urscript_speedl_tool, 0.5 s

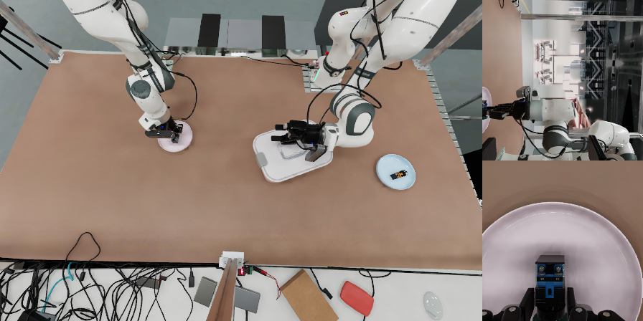R -350 894 457, 0 100 0, -100 0 3, 36. L 120 628 326, -100 -1 3, 1 -100 -1, 89. Camera 933, 0 95 33, 100 0 0

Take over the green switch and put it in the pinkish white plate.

speedl(in_tool([-0.001, 0.000, -0.002, 0.01, -0.01, -0.01]), a=5) # right
rq_move(88) # right
speedl(in_tool([0.000, 0.000, 0.000, 0.00, 0.00, 0.00]), a=5) # left
rq_move(1) # left
